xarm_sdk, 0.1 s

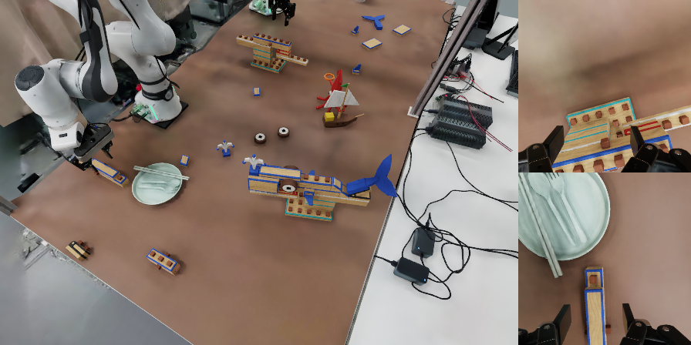R 92 -917 141, -1 3 -100, -4 -100 -3, 60. L 261 87 197, -2 0 -100, 97 -25 -2, 74. Camera 838 -1160 901, -28 50 -82, 88 48 -1
right.set_servo_cartesian([92.1, -916.7, 141.4, -178.4, 0.5, -2.0])
right.set_gripper_position(574)
left.set_servo_cartesian([261.1, 86.5, 197.3, -178.9, 0.4, 75.5])
left.set_gripper_position(715)

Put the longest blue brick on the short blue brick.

right.set_servo_cartesian([77.9, -903.3, 136.4, -179.7, -0.2, -0.5])
right.set_gripper_position(576)
left.set_servo_cartesian([261.4, 86.7, 197.2, -178.9, 0.4, 75.4])
left.set_gripper_position(717)
